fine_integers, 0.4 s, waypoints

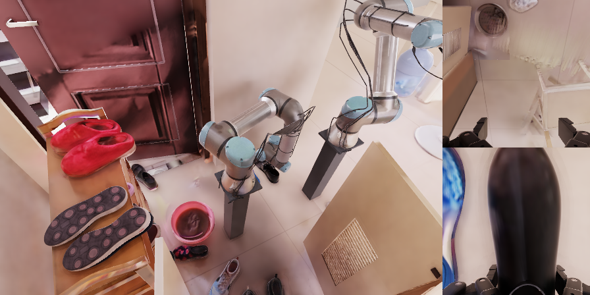R -277 133 40, 6 0 -100, -3 100 0, 68. L 381 358 989, 48 -1 -88, -1 100 -1, 88. Camera 516 -635 1522, -58 28 -76, 43 90 0
-27722,13314,3998,-479,30850,-32,6808,38078,35845,98889,-118,26395,-123,8759

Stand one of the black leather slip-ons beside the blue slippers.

-27682,13314,5596,-480,30843,-67,8731,38077,35844,98891,-118,26394,-123,8760
